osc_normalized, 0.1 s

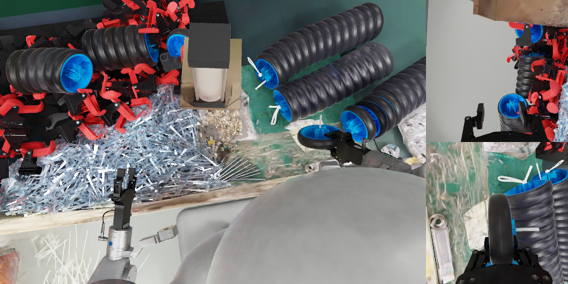R 278 -292 146, 61 27 -75, 78 0 63, 31. L 269 272 204, 94 -25 24, 20 -19 -96, 53. Camera 115 74 944, 26 -4 -96, -17 -99 0

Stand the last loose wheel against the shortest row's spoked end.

[-0.002, 0.000, -0.003, -0.155, -0.070, 0.199, 0.53, 0.000, 0.000, 0.000, 0.000, 0.000, 0.000, -0.51]
